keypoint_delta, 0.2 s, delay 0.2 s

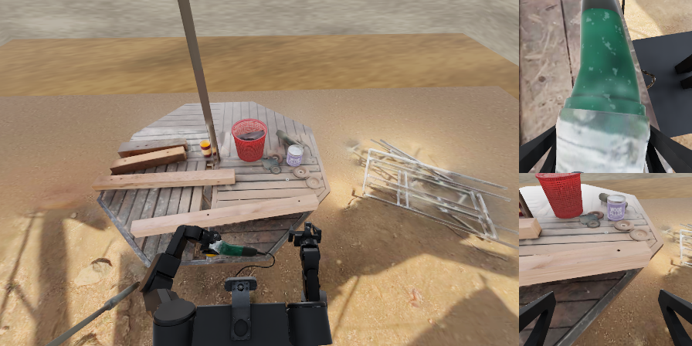R 202 979 485, -2 37 93, 100 1 2, 99. L -221 1193 474, 64 76 -10, -15 0 -99, 70. Camera 1243, 0 77 64, 100 0 0

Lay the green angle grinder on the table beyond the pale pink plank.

R500500500505500500496500500 L501477499507500541495499460
